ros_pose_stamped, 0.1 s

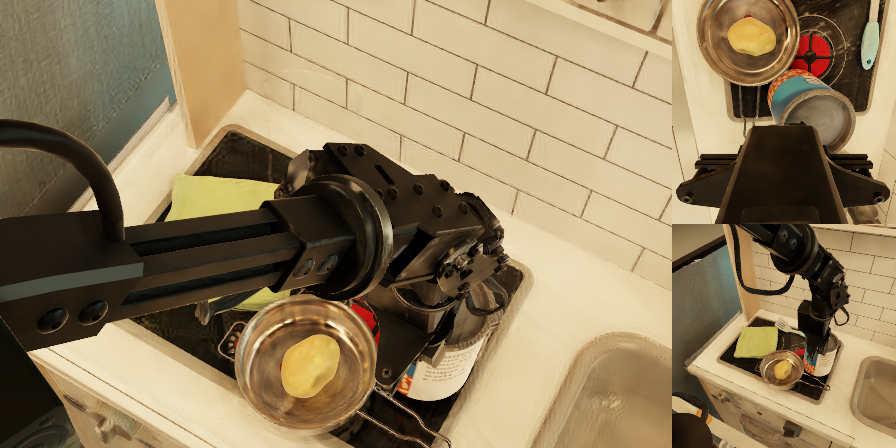R 263 -78 112, 14 3 -99, 99 4 14, 7. Camera 21 -169 651, 44 28 -85, 54 -84 0
pose: {position: {x: 0.2628, y: -0.0779, z: 0.1123}, orientation: {x: 0.691, y: 0.719, z: 0.058, w: 0.039}}
gripper: {position: 0.0072}

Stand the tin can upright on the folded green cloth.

pose: {position: {x: 0.2675, y: -0.0793, z: 0.1199}, orientation: {x: 0.690, y: 0.719, z: 0.062, w: 0.053}}
gripper: {position: 0.0000}
